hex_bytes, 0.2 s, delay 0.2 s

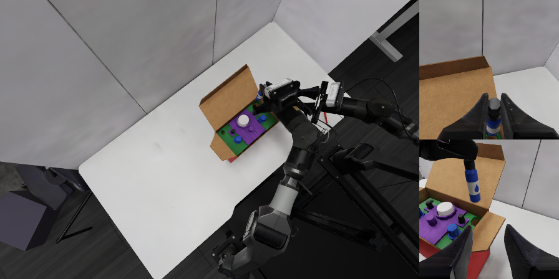R 297 661 274, -89 33 33, 35 2 94, 37. L 175 601 284, -32 47 82, 92 -6 39, 14. Camera 948, 1 98 20, 100 -1 0

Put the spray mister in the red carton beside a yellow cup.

7CF8337FC7BF7EC7FFA197F180880E8077FD80AFFF
